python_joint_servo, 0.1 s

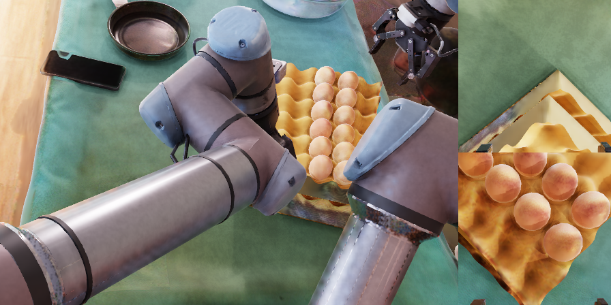R joints 60 -41 37 -80 -81 33, 762 -551 210, -2 19 -98, 89 44 6, 88. L joints 38 -59 78 -129 -97 5, 549 -250 203, 10 -35 -93, 86 51 -10, 87. Camera 18 3 909, 58 -21 -79, -12 -98 17
right.servo_j([1.043, -0.710, 0.654, -1.391, -1.412, 0.574])
right.gripper.move(0.088)
left.servo_j([0.657, -1.029, 1.359, -2.248, -1.701, 0.090])
left.gripper.move(0.087)

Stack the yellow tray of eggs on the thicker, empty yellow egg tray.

right.servo_j([1.042, -0.706, 0.625, -1.367, -1.413, 0.573])
left.servo_j([0.657, -1.039, 1.351, -2.231, -1.700, 0.090])
left.gripper.move(0.088)
